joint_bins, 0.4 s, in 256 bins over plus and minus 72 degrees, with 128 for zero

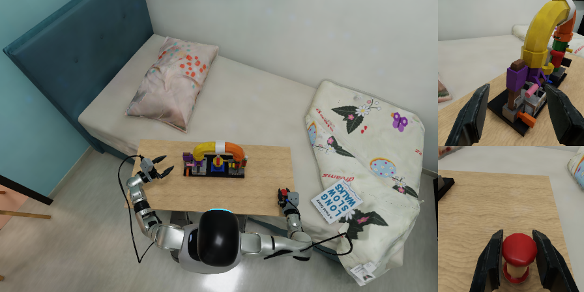R joints -2 -93 61 8 91 -53 12, 274 -320 147, 96 13 -24, 13 -99 0, 32. L joints -18 27 31 19 -23 8 -77, 329 221 264, 67 -74 0, -74 -67 0, 61. Camera -105 -14 1226, 48 1 -87, 6 -100 2

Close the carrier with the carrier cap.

127 133 129 133 127 129 129 0 128 128 128 128 128 128 128 192
